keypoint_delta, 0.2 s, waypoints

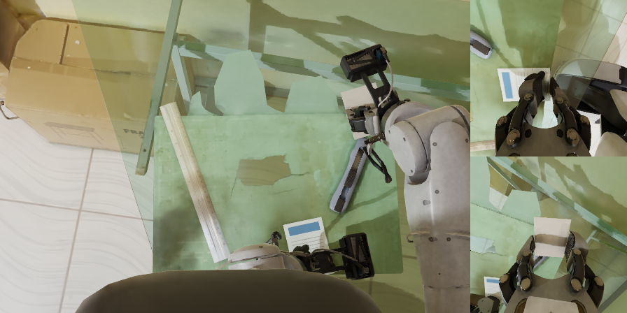R 232 991 315, -17 87 47, 93 -1 36, 62. L 145 1029 29, 46 88 10, 19 1 -98, 8. Camera 1047, 0 97 22, 100 0 0

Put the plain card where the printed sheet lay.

R499499501505500501497500498 L500500500499500507502500492
